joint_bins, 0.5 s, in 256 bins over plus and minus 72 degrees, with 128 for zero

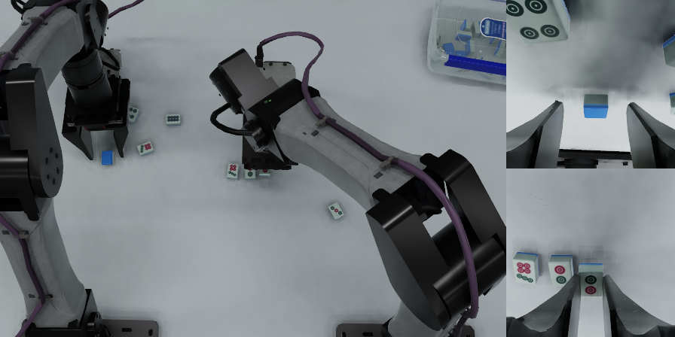R joints 37 103 67 -39 9 37, 277 -24 35, 29 3 -96, 0 -100 -3, 16. L joints 2 122 86 -67 0 -4, 302 235 17, -24 -1 -97, 9 -100 -1, 45. Camera -10 -15 860, 32 1 -95, 2 -100 -1

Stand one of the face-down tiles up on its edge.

128 133 128 128 128 128 28 128 128 127 128 128 128 28
